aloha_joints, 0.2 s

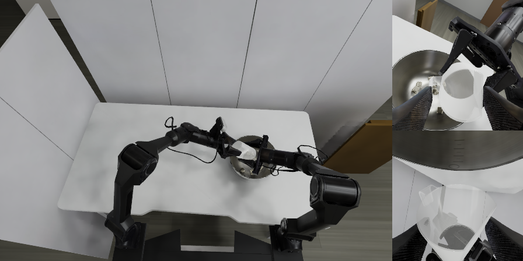R joints -7 90 -33 87 60 30, 294 -149 182, 39 82 -42, -92 35 -16, 67. L joints -36 118 -78 -85 52 93, 306 -116 200, -7 -90 -42, -91 -11 39, 63. Camera -143 16 1044, 53 3 -85, 2 -100 -3
[-0.622, 2.055, -1.358, -1.484, 0.912, 1.615, 0.63, -0.114, 1.571, -0.570, 1.527, 1.055, 0.523, 0.67]

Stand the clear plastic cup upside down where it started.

[-0.622, 2.056, -1.359, -1.484, 0.912, 1.616, 0.53, -0.114, 1.571, -0.571, 1.527, 1.055, 0.523, 0.61]
